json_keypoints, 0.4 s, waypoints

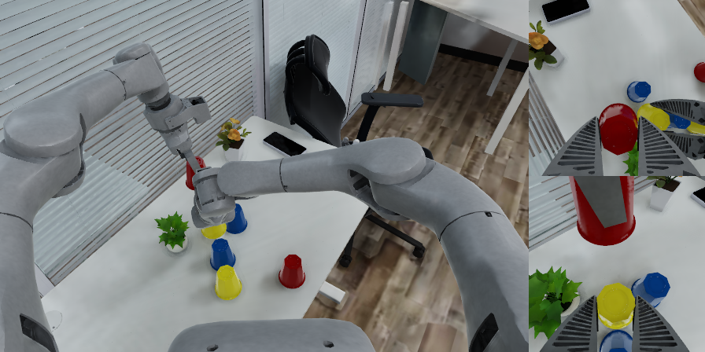R 583 145 93, 48 14 -87, 28 -96 0, 56. L 670 179 205, 9 -20 -98, -91 -42 0, 59. Camera -56 3 899, 71 -1 -71, -2 -100 -2
{"right": {"points": [525.6, 127.8, 196.7, 571.9, 181.7, 92.7, 593.6, 108.3, 92.5]}, "left": {"points": [659.2, 202.5, 322.5, 633.9, 161.9, 205.6, 705.8, 195.3, 205.3]}}

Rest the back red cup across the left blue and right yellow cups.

{"right": {"points": [523.4, 126.1, 162.6, 570.5, 178.1, 58.7, 591.0, 108.0, 58.6]}, "left": {"points": [660.9, 200.2, 325.6, 637.9, 159.2, 208.8, 706.8, 192.1, 208.6]}}
